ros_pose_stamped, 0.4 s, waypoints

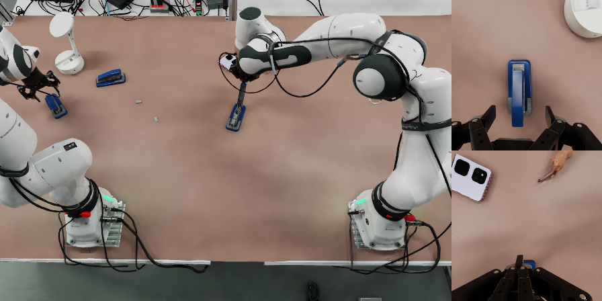R 503 -40 101, 0 0 -100, -31 -95 0, 0. L 443 784 85, -2 1 -100, 59 -81 -2, 80. Camera -286 19 1137, 42 1 -91, 1 -100 -1
right_pose: {position: {x: 0.5034, y: -0.0399, z: 0.1014}, orientation: {x: -0.988, y: 0.157, z: -0.001, w: 0.001}}
right_gripper: {position: 0.0001}
left_pose: {position: {x: 0.4433, y: 0.7837, z: 0.0853}, orientation: {x: -0.951, y: -0.309, z: 0.006, w: 0.006}}
left_gripper: {position: 0.0804}

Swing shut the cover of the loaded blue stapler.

right_pose: {position: {x: 0.4600, y: -0.0351, z: 0.1193}, orientation: {x: -0.987, y: 0.163, z: 0.001, w: 0.000}}
right_gripper: {position: 0.0000}
left_pose: {position: {x: 0.4440, y: 0.8100, z: 0.0836}, orientation: {x: -0.945, y: -0.326, z: 0.004, w: 0.000}}
left_gripper: {position: 0.0799}
